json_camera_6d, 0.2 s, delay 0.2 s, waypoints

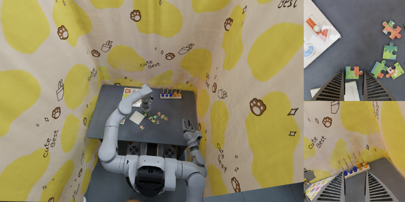R 283 163 1295, -8 -73 68, 90 23 37, 47. L -57 129 1539, -3 54 84, 70 61 -37, 41. Camera 1384, 2 -54 -84
{"right": {"position": [0.283, 0.163, 1.295], "rotation": [0.427, -0.639, -0.640, 0.900, 0.235, 0.367], "gripper": 0.047}, "left": {"position": [-0.057, 0.129, 1.539], "rotation": [0.709, -0.582, 0.397, 0.705, 0.607, -0.367], "gripper": 0.041}}

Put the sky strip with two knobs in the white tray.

{"right": {"position": [0.283, 0.164, 1.296], "rotation": [0.433, -0.640, -0.635, 0.897, 0.237, 0.373], "gripper": 0.047}, "left": {"position": [-0.057, 0.127, 1.534], "rotation": [0.706, -0.587, 0.396, 0.707, 0.604, -0.368], "gripper": 0.042}}
